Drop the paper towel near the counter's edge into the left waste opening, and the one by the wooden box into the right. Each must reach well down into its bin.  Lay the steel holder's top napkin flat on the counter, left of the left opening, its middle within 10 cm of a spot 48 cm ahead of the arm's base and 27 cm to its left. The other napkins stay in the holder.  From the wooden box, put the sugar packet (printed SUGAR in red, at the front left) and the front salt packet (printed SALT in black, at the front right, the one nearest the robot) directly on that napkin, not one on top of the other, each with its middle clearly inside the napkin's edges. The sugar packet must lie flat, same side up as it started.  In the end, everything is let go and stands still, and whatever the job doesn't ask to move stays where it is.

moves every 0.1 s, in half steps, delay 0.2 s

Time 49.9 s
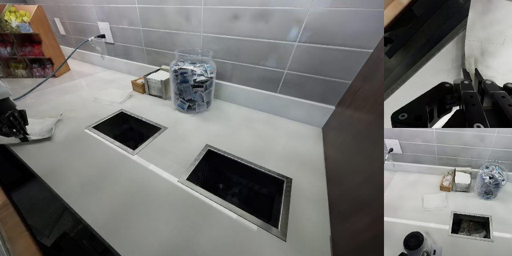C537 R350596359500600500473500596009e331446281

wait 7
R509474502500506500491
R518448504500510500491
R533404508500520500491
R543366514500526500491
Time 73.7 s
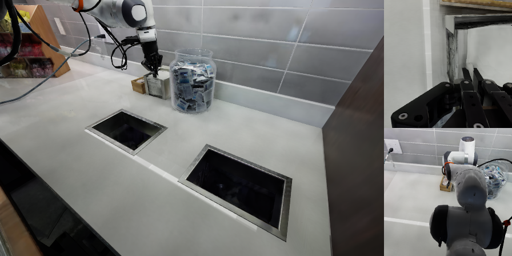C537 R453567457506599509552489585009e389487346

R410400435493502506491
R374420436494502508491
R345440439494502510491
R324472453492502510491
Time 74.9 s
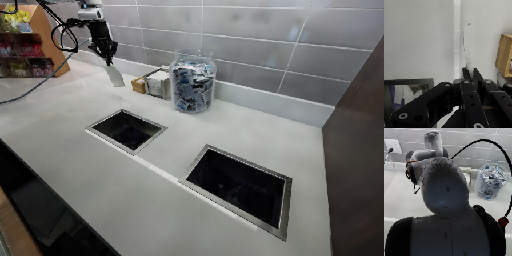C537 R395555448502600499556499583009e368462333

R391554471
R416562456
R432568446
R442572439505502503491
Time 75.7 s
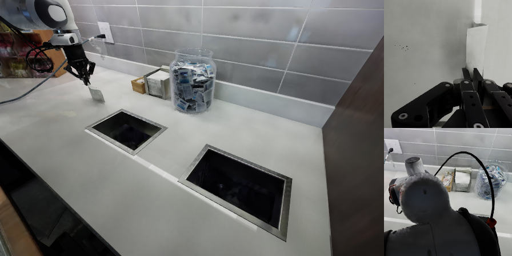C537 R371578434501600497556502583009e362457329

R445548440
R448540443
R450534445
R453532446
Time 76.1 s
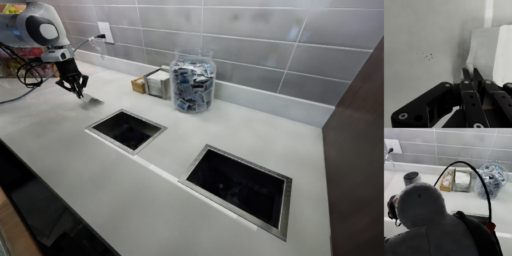C537 R363588423500600497557502582009e360456327

R453530446
R460524457
R465516468
R478502487506500500514
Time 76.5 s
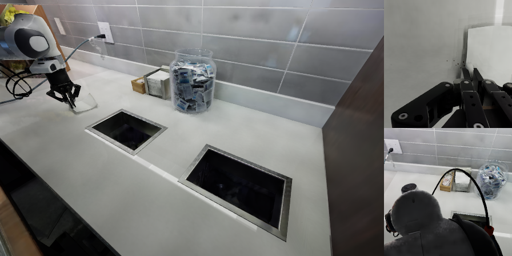C537 R357596414500600497557502582009e358454325

R486492502506500500512
R489492507504500501512
R491492513
R491492515
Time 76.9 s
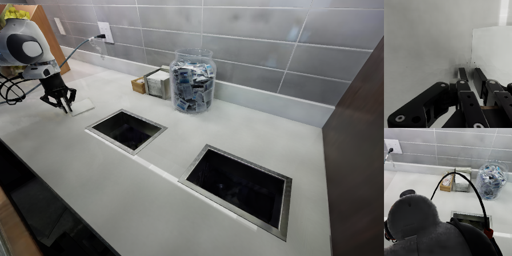C537 R355597410501600498557501582021e357453324

R491492515
R491492515
R493492512
R498494507
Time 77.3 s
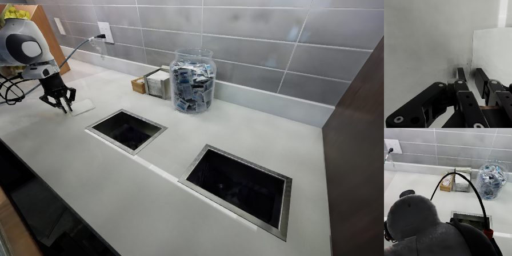C537 R354597411501600499557500582021e357453323

R500496506
R501498504
hold
hold
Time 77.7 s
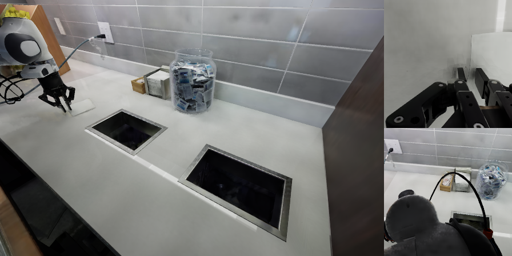C537 R354596412501600500557500582021e356453323

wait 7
R502472501498492499500
R502444501497484495500
R525412516496470491500
R547388531494460485500
R578396552492452484500
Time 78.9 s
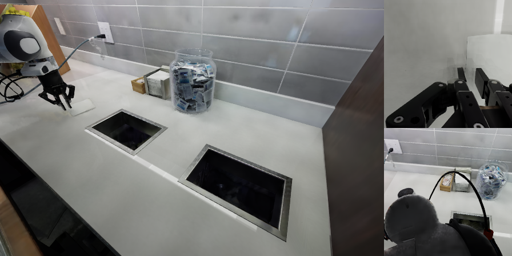C537 R354592414501600500553499585021e356452321

R601414569491448482500
R622442588491446480500
R637464603489444480500
R644480615487444481500
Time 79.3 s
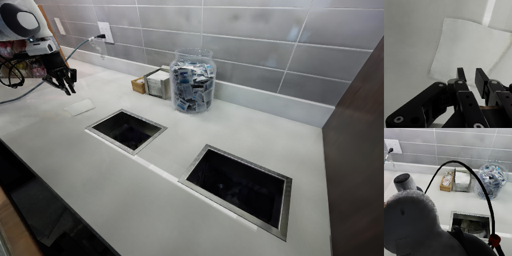C537 R365575423510600501531496595021e356452320

R647490625485446483500
R648492629485446483500
R647492633487446481500
R647490633487446481500
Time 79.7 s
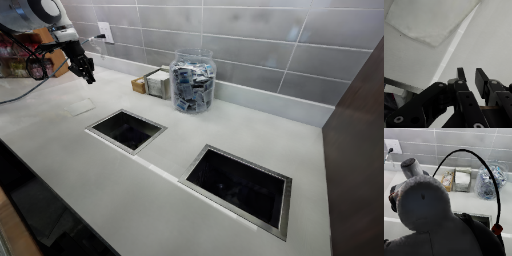C537 R386570439518598502505497600021e363457328

R647488633487446481500
R645492627487448481500
R644500623487450481500
R643526609490464484500
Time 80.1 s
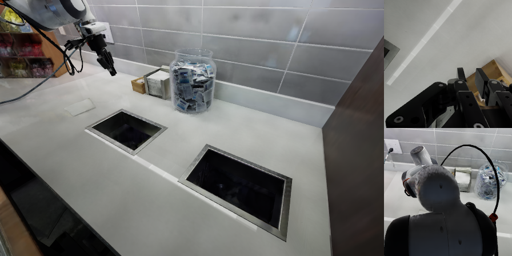C537 R406565457526596504479501598021e371468340

R642550599491478490500
R615572575492488492500
R589586557492492494500
R551582538494494493500
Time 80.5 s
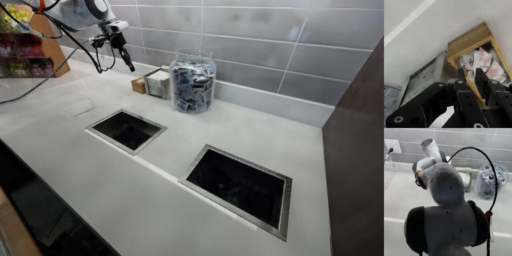C537 R425568469529595506466504594021e377483349

R526568526494494493500
R512540515494494493500
R505518513496494491500
R503506512496494491500
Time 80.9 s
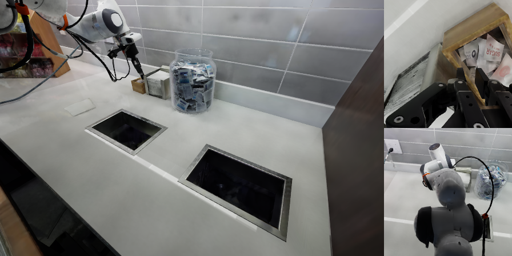C537 R432579473528596505466505594021e380494355

R502502508496494491500
R502504506496494491500
R503508503494494491500
R502508501494496493500
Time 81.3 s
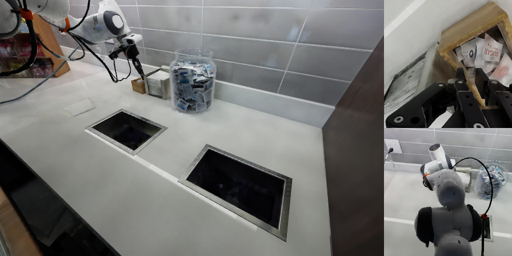C537 R432579474529596506466504594021e380496356

R502508501497498495500
R502504501
hold
R503498497
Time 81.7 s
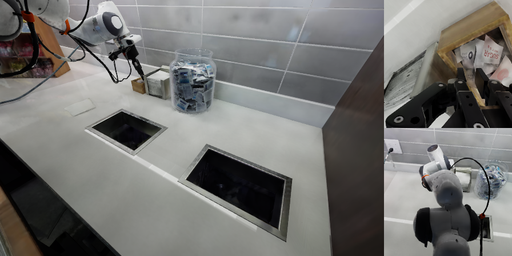C537 R432580474532595505464507593021e379497357

R501496498
hold
hold
hold
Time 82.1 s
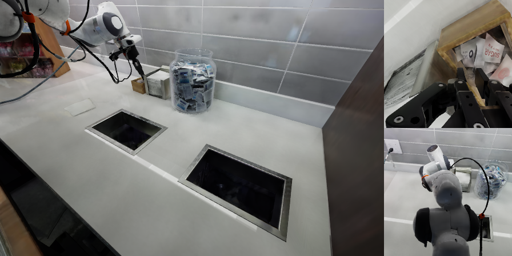C537 R432580474532595505464508593021e379498357

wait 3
R497500497
R497502497499498502500
R497504497
R498506499
R498508499
R498510501
R496512501
R496512501
R496514501
R496514501
R498512501
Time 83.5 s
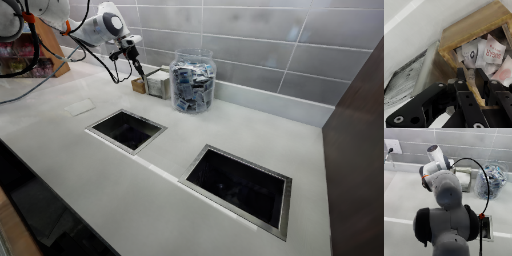C537 R432581474532595504464508593021e379498357

R498512501
R499510502
R499510502
R499510502
R499508502
R499506502
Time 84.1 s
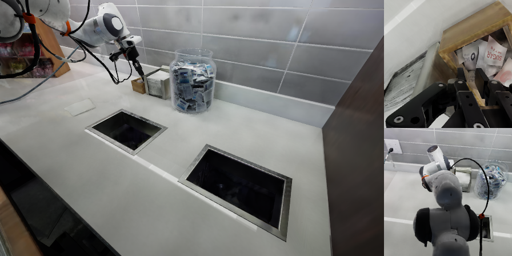C537 R432581474532595504464509593021e379498357

R499504504
R499500504
R499500504
R499500504
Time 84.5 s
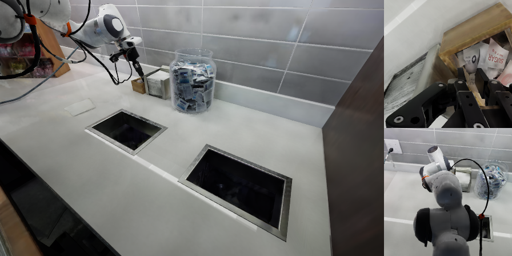C537 R432582474532595503464509593021e379498357

R499500504
hold
hold
R498502501502500499479
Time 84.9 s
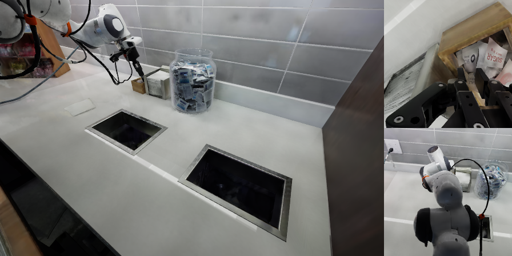C537 R432582474531595504463508593021e379498357

R498502501500500500479
R499500498500500500482
R499500496500502500488
R499500496500502500488
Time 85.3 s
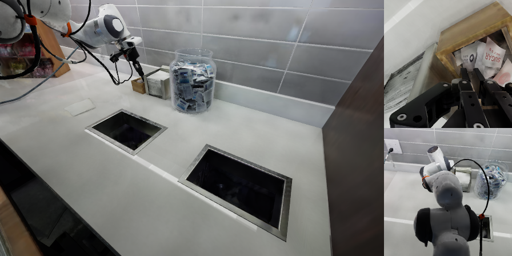C537 R432582475531595505463507593012e379498357

R499500498500502500489
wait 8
R499498498
R499496498
R499494498
R499490498
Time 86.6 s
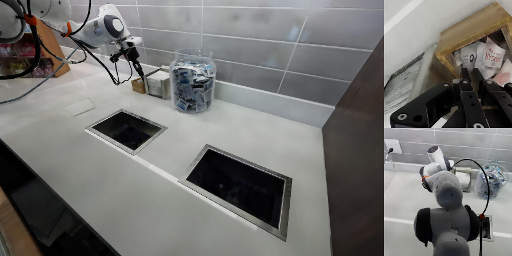C537 R432582475531595505464507593011e379498357

R499484498
R501476498
R501450498
R499424496
R469416469498496501490
R437418440495492503490
R398450405493486506490
R375478380493484506490
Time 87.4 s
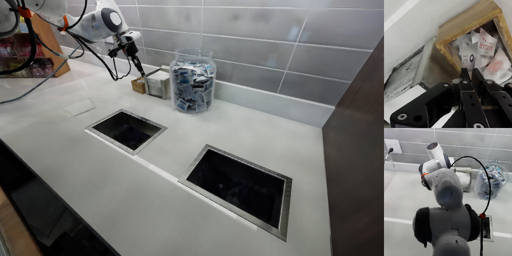C537 R429574474531595507463505593011e378491354

R365500364495484505490
R358522345493484506490
R352540332491484506490
R352546330491482506490
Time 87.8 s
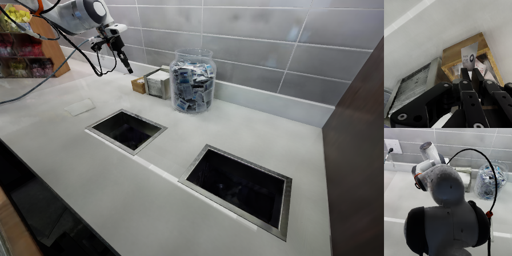C537 R412569463527596509457504590011e374474344

R359534341495482505490
R367514355500484506490
R372506366502484506490
R376504373501484504490
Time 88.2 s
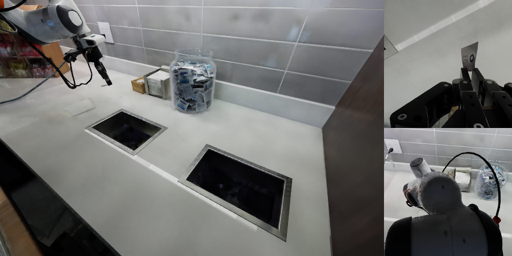C537 R389579441521598506449505586011e367461332

R401530398502486501490
R424556423504488501490
R458566459504492499490
R482564488506494498490
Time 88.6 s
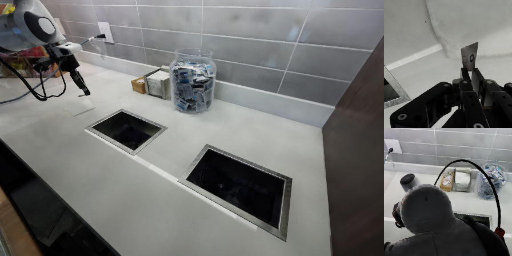C537 R372585424517598506444504583011e362454324

R497548513505494497490
R501536529505496497490
R503520534505496497490
R499506537506494498490
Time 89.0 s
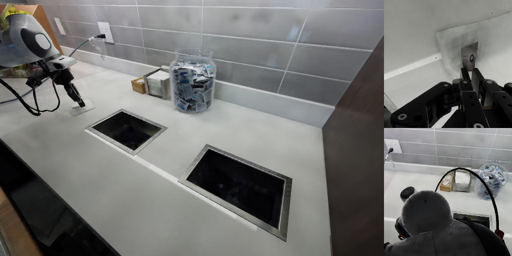C537 R370595418517598506444504583011e362454324

R499498537505494497490
R501492537505494497490
R501492537505494497490
R503492536503494497490
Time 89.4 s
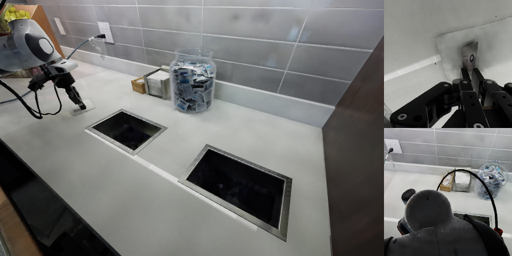C537 R369596418516598506444504583011e363455325

R502494532
R503498526
R502502516
R502502506
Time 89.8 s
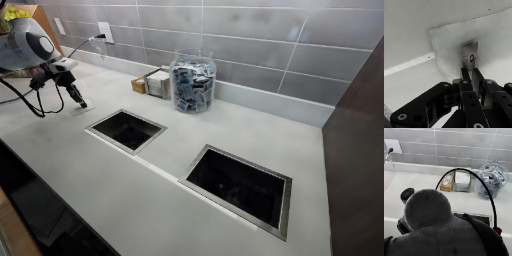C537 R369595421517598509442503582011e363456326

hold
R503500495
R502498493
R502496493
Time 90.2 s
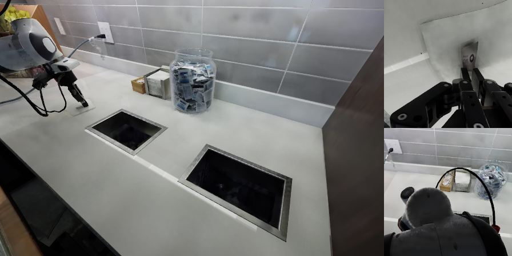C537 R369596423517598509442503582011e363457328

R501496496
R501496496
R499496498
R499496498
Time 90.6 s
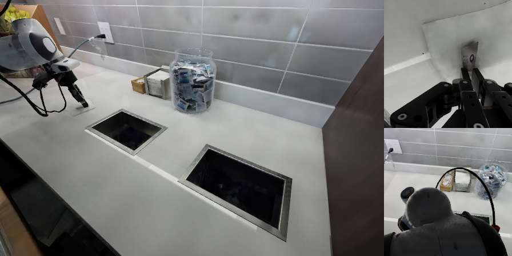C537 R370596422517598508442503582011e363457328

R499496498
R499496498502500499514
R499496498502500499509
R499496498502500499509
R499496498
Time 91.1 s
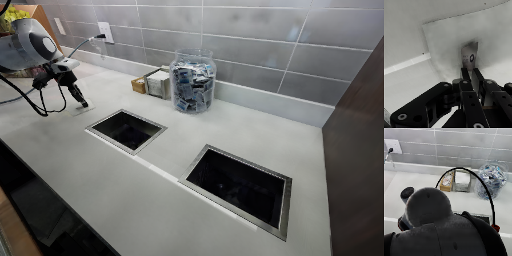C537 R370596422517598508442504582019e363457328

R499498496
R499500496
R499500496
R498502494
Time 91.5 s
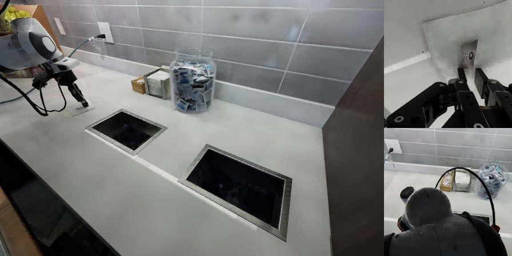C537 R370595423518598508442503581019e363457327

R499502496
hold
hold
hold
hold
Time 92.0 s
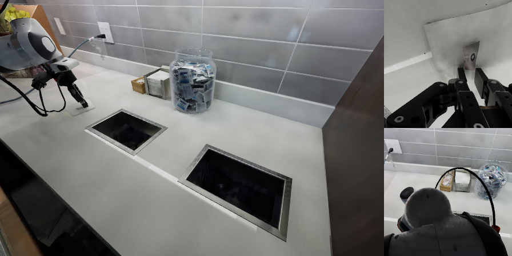C537 R370596422518598508442504581019e363456327

hold
hold
R502474501500502500500
R502448501500504500500
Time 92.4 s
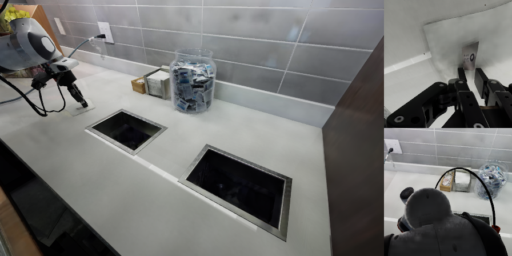C537 R369596422518598509442503582019e363456326

R520414522502508499513
R534390536499510498513
R563394566499512498511
R583410594498512499500
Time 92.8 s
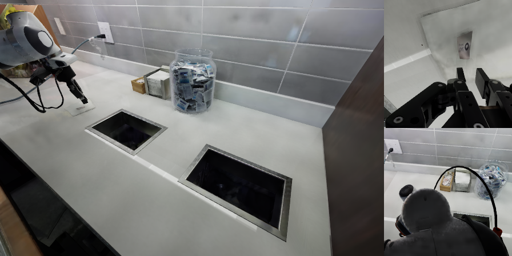C537 R372587425519598511446501584032e361454324

R595438616496512501500
R600462629495512503500
R603482640495510505500
R603492647495510505500
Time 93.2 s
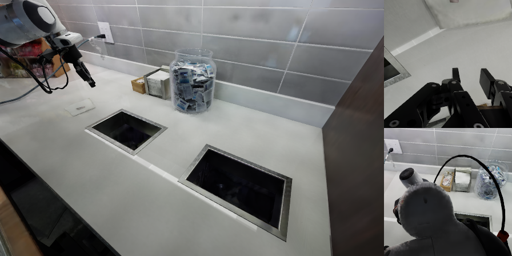C537 R385571438524596513453500588033e363455324

R606496650495510505500
R606496652495510505500
R612504650495508503500
R617514647495508503500
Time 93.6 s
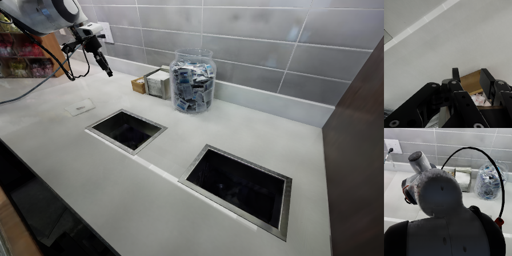C537 R401566456525596513459498591033e370464335

R616544625493504504500
R615570606493500504500
R588590576493498504500
R564598555493496504500
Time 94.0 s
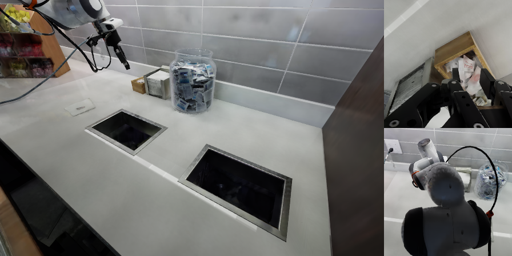C537 R418565473526596513464498593033e376480348

R534590535493496504500
R516574521493496504500
R505550511493496504500
R502530506492496502500
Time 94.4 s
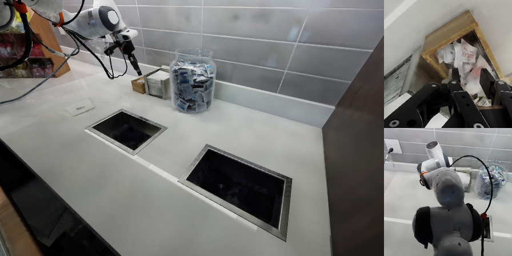C537 R426576479525596512464498593033e379493355

R503520503494496502500
R502518499492496502500
R501520498492496502500
R503522495492496502500
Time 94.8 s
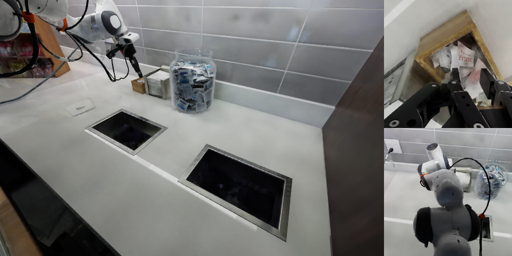C537 R426578480525596513464497593033e379497356

R502518499495498503500
R503510503
R503500505
R501494504
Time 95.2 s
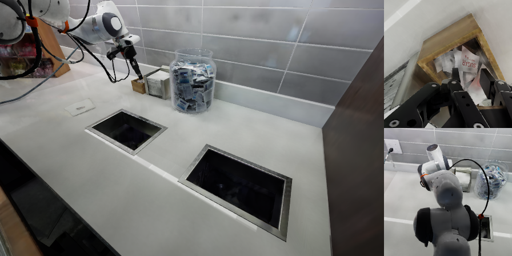C537 R426581479525596509462501593033e379499357

R497492503
R496494501
R496498499
R497500497
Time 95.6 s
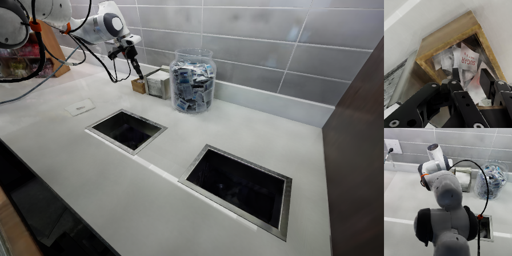C537 R426580480524597510462500593033e379501358

R499502496
R499502496
R499502496
R499502496
R499504496
R501508496
R501510496
R501510496
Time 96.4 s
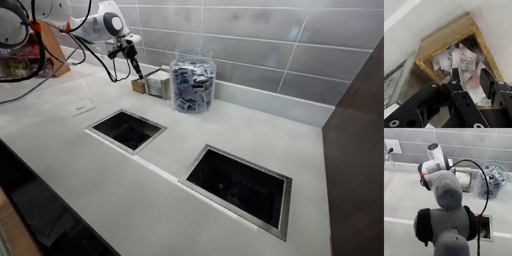C537 R426580480524597510463500593033e379501358

R499510498
R500508500
R501508502
R501506502
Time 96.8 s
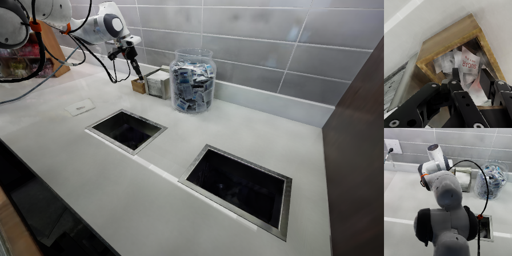C537 R426582479524597509462501593033e379501358

R501506504
R501506504
R501504504
R501504504
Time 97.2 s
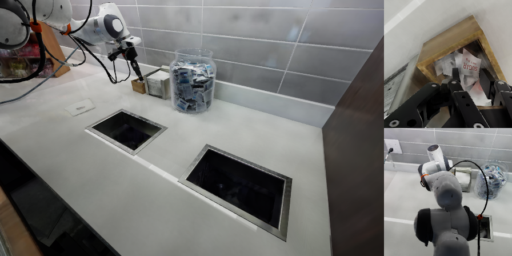C537 R426582479523597508462501593033e379501358

R501504504
R502502506
R503502505
R503500505
hold
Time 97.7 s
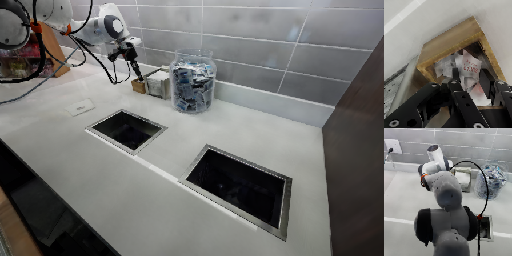C537 R426583479523597509462501593033e379501358

hold
hold
R500500500500502500467
R499500498500502500467
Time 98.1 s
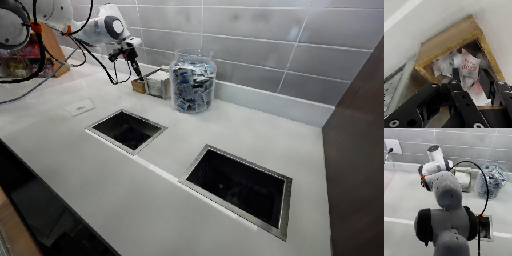C537 R426583479524597510462500593033e379501358

R499500498500502500470
R499500498500502500478
R499500498500500500479
R499500498499500498479
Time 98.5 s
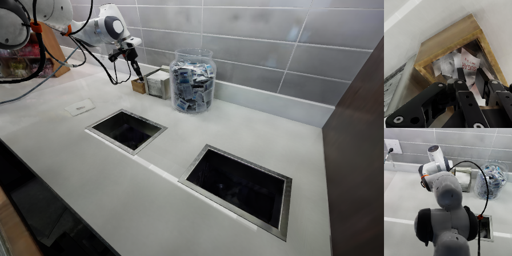C537 R426583479524597510463500593021e379501358

hold
hold
hold
hold
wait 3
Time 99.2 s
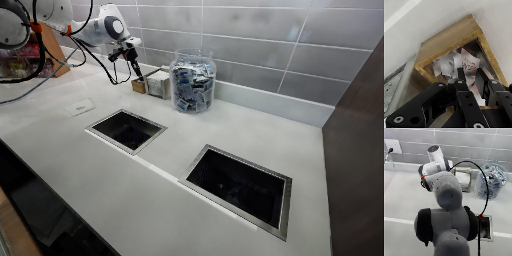C537 R426583479524597510463500593021e379501358

hold
hold
R499498498
R500496500
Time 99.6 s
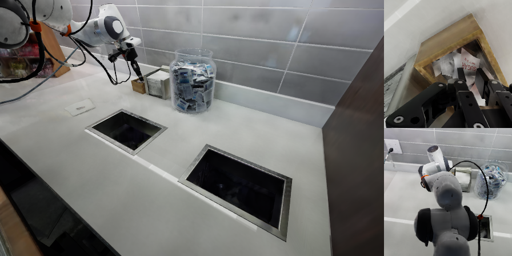C537 R426583479524596510463500593020e379500358

R500492500
R500490500
R500482500
R500476500
R500448500
R498424499
R465418470497496503490
R429420444495492505490
R389452409494488510490
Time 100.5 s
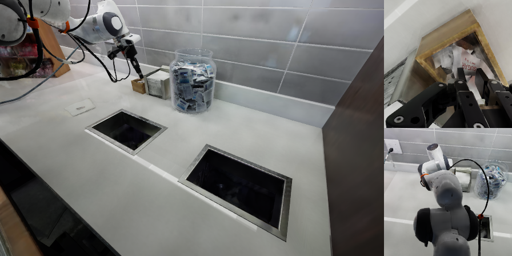C537 R426576480526596511463499593020e379495356

R364480385493488512490
R353504367493486512490
R347526350491486513490
R345542342491486513490
